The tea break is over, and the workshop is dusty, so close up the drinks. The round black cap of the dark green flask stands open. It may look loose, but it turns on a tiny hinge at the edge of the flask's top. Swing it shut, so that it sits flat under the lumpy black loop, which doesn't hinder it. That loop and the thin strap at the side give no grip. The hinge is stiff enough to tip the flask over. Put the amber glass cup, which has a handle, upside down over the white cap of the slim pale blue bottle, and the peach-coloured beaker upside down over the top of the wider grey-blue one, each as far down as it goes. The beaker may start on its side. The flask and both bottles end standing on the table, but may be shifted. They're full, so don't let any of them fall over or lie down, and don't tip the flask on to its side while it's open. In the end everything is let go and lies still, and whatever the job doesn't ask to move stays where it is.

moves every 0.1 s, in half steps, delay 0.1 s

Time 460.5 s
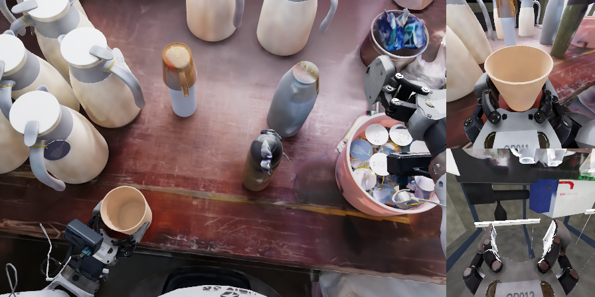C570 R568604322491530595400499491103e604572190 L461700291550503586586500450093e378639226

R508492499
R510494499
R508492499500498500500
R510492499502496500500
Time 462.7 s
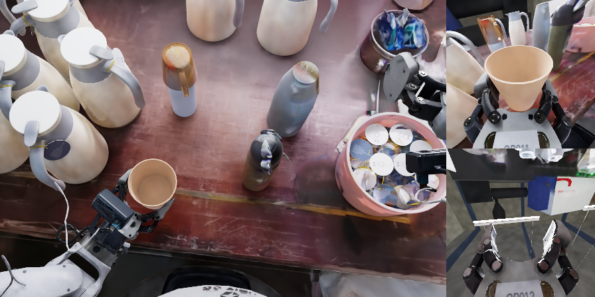C570 R573601322487528595401498487103e607575187 L478683303559503581579515441093e378638231

L578424554515506511490
L578424554515506511490
L578426554515506511490e537568539
L578426554517506513490e546568549
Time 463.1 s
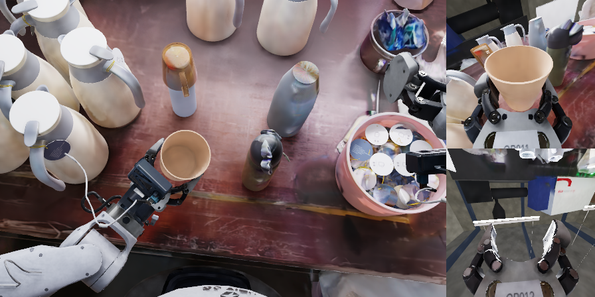C570 R573601322487528595401498487103e607575187 L494671313563502578575528439093e383648238

L576426554517504513490
L578426554517504515490
L578426552517506517490
L578428552519506517490
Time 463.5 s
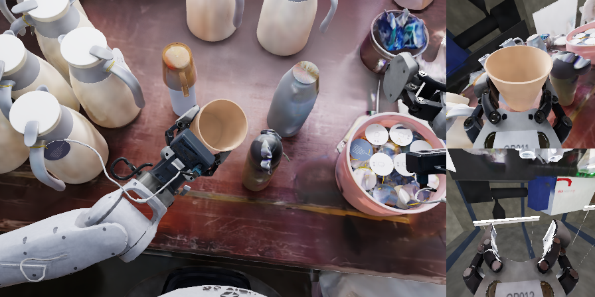C570 R573601322487528595401498487103e607575187 L509657324565501576569542441093e393659250

L578428552521506518490
L580432550522506520490
L578430548524508522490e574494574
L576432548526508524490e572484569
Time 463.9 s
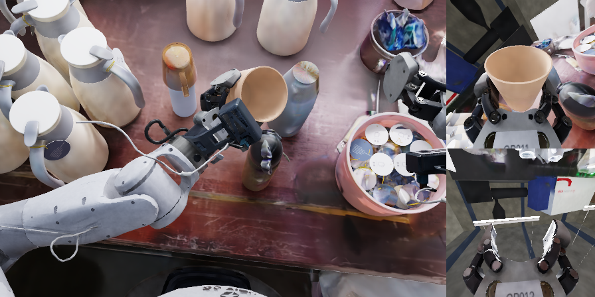C570 R573601322487528595401498487103e607575187 L527643335569500572556563446093e408659268

L564440545526508522490
L557450540526510524490
L542470527522510520490
L528480520519508515490
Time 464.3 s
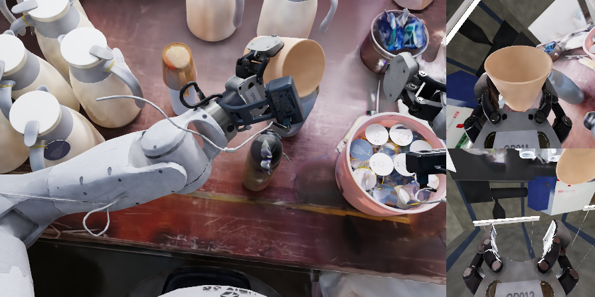C570 R573601322487528595401498487103e607575187 L538633342573499568544577454093e418655278

L523490516517508515490
L517494513511506511490
L517496513513508511490
L519498513519512515490
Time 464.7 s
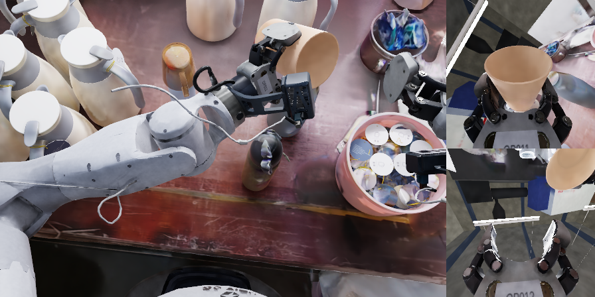C570 R573601322487528595401498487103e607575187 L543631345578498562533586462093e420651282

L517500515517510515490
L515502515515508513490
L517504513517510511490
L515508513517510511490
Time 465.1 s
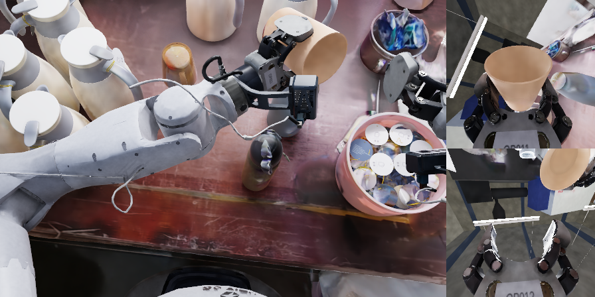C570 R573601322487528595401498487103e607575187 L546630347582497557523593470093e421647283

L509508511511506509490
L509508509509506507490
L509506507511508507490
L509508509511508507490
